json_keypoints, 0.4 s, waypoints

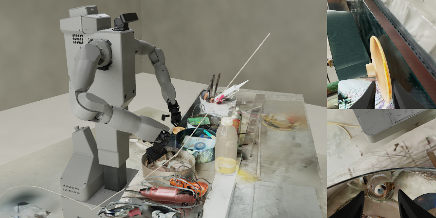R 390 -254 50, -38 19 -91, 43 90 1, 43. L 372 259 49, 44 -76 -47, -24 40 -88, 20. Camera 976 -1649 907, -33 88 -34, 94 35 0
{"right": {"points": [435.1, -276.8, 158.7, 376.0, -282.3, 49.7, 403.2, -225.1, 50.4]}, "left": {"points": [319.0, 350.6, 105.4, 367.5, 267.0, 31.5, 377.2, 250.8, 67.2]}}

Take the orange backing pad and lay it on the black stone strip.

{"right": {"points": [427.2, -273.1, 141.7, 367.7, -279.0, 32.8, 395.7, -221.3, 33.2]}, "left": {"points": [319.1, 347.8, 108.8, 364.9, 269.3, 27.7, 376.3, 250.1, 63.8]}}
